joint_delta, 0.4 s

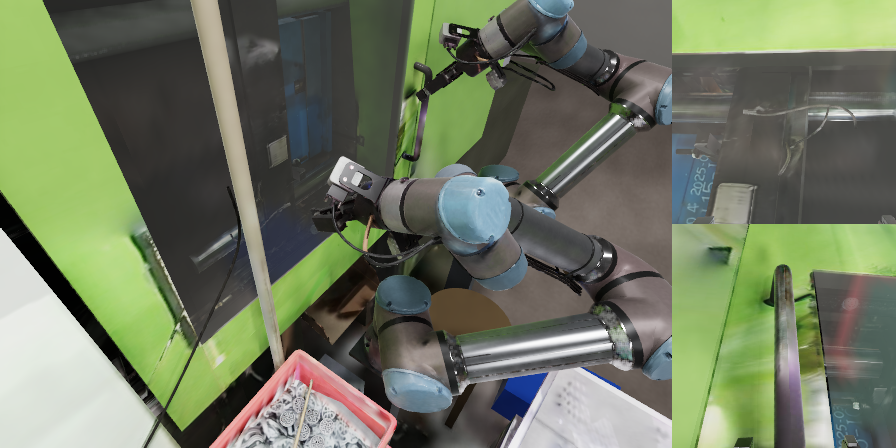R joints 143 -129 108 -102 -122 39, 187 -62 472, 71 6 -70, -9 100 0, 52. L joints 129 -163 135 -112 -133 25, 149 362 396, 87 -19 -46, 16 98 -9, 88. Camera -177 767 780, 47 -60 -64, -79 -62 0

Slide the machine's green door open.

R490502502491506490501
